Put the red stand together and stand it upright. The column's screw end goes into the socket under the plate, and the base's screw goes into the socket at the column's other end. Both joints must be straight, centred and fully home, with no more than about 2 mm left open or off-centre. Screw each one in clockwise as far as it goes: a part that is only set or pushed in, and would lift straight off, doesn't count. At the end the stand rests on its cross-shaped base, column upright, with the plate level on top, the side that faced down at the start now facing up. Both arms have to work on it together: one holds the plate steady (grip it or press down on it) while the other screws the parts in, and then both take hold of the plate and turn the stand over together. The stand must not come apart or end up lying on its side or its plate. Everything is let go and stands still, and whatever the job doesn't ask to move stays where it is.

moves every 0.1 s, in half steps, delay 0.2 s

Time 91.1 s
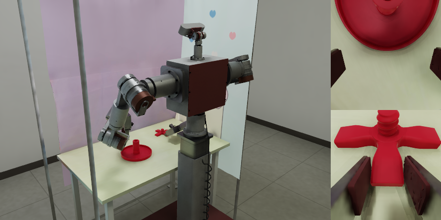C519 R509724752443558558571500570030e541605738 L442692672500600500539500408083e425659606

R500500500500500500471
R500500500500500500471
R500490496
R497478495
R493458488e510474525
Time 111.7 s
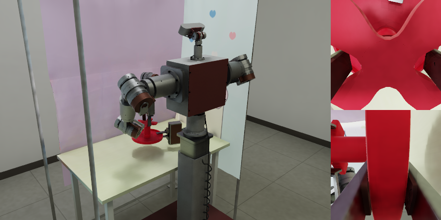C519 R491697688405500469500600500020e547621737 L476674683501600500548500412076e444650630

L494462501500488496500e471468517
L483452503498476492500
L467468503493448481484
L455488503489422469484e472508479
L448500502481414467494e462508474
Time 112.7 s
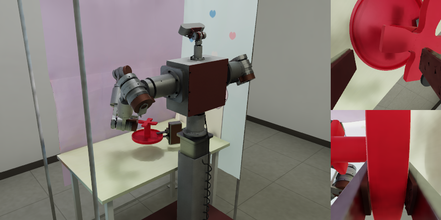C519 R491697688405500469500600500020e547621737 L458665684543590496590458509061e436648627

L449502504447422468500
L454506501443424469500e465486488
L473520493440426468500e470506471
L486534487440426468500
L498542485437430467500
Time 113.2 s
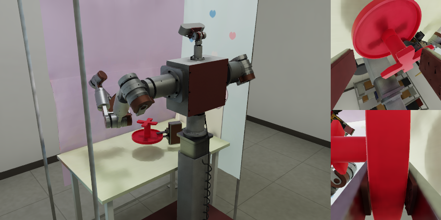C519 R491697688405500469500600500020e547621737 L444667685571570497536466587061e430648623

L503546482435432464500
L505546481431438461500e514540460
L506546483429442458500e508536458
L503546482427448457500
L503546482425454454500
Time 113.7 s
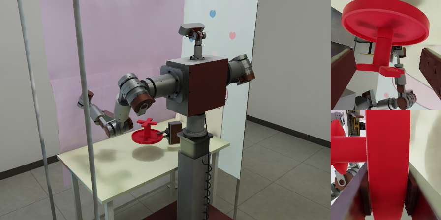C519 R491697688405500469500600500020e547621737 L445679681589543513472531591061e433656615

L503544482423460450500
L503544482422466448500
L503542485424472449500
L503542485429478449500
L500530488448486463500
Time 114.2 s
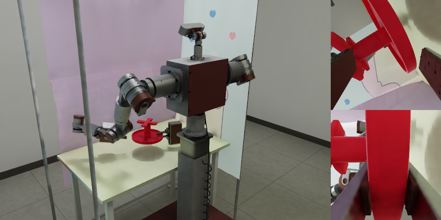C519 R491697688405500469500600500020e547621737 L445692676596513526480594528061e434660609

L499516494468492477500
L499508498486496487500
hold
hold
hold
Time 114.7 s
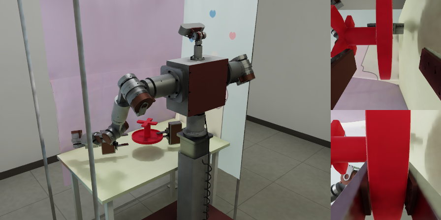C519 R491697688405500469500600500020e547621737 L446697674595501531499600500061e432659607

hold
L514498504500500500477
L525498507500500500477
L542498513502500499492
Re513504518 L554498517
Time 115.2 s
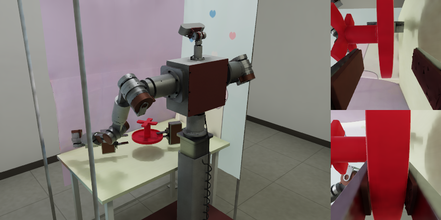C519 R491697688405500469500600500020e547621737 L447696675595501532499600501040e435661608

Re516504521 L551500517
L543500514e548504519
L530500508e534498519
L519498505
L509500504500500500461
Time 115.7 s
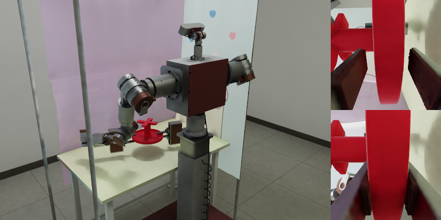C519 R491697689405500469500600500020e549622739 L459696679595500532500600501039e446664610

Re511504515 L503500501500500500461
Re510504513 L500500500500500500481
L500500500500500500481
L500500500500500500481
R502498499515500505490 L502498499514500504490
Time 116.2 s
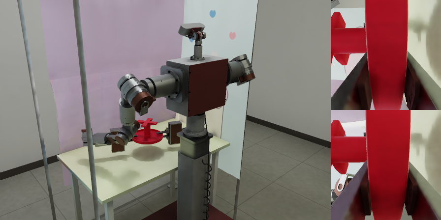C519 R491697688405500469500600500020e549622740 L460696679595501532499600500020e448664611

R501496497528500509490 L502496499527500507490
R501492497551500517490 L501494497551500517490
R502488496574500524490 L501490495575500526490
R502486492582500526490 L501488495582500526490
R500486493588500528490e491488492 L503488494585502527490
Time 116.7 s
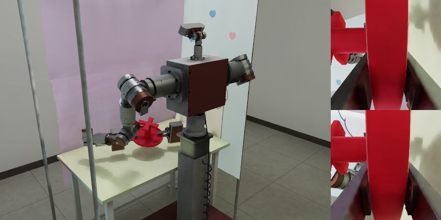C519 R492695688405500470487591540020e547620738 L461694679595500532486590540020e449665610

R500486493588500528490e494490497 L503490494586500529490
R503488494585500527490 L501490495585500527490
R501488495585500527490 L503490494585500527490e490514471
R500488493586500529490 L501492495588500528490e489516469
R502492492588500528490e494496490 L503498494588500528490
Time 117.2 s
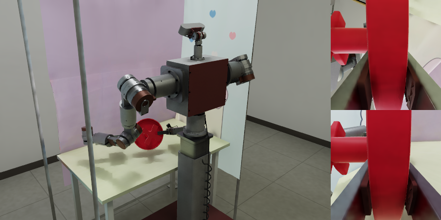C519 R492692687405500470471521593020e543617733 L461690677595500531470521593020e450668606

R502496492587500526490e498498497 L503498494585500527490
R503498494585500527490 L501500495585500527490
R502500492586500529490 L501500495586500529490
R501502490585500527490e495504484 L502504496585500527490e487510473
R502506492585498527490e498506492 L501506495585500527490e484508472
